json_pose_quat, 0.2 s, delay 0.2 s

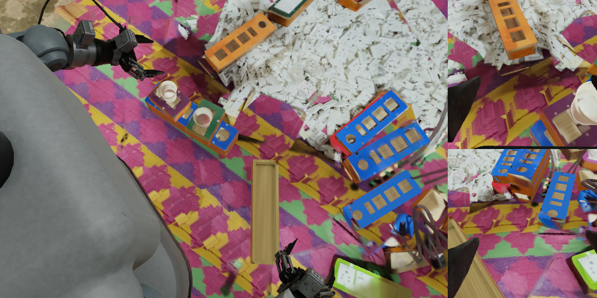R 313 -331 247, 80 23 -56, 29 -96 2, 101. L 290 328 225, 77 -22 -60, -26 -96 2, 101. Camera 147 -193 1126, 15 21 -97, 82 -58 0
{"right": {"position": [0.313, -0.331, 0.247], "rotation": [0.062, -0.872, -0.132, -0.467], "gripper": 0.101}, "left": {"position": [0.290, 0.328, 0.225], "rotation": [0.067, 0.886, -0.114, 0.444], "gripper": 0.101}}

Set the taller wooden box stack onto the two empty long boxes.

{"right": {"position": [0.316, -0.315, 0.243], "rotation": [0.070, -0.870, -0.164, -0.460]}, "left": {"position": [0.285, 0.332, 0.221], "rotation": [0.076, 0.883, -0.134, 0.443]}}
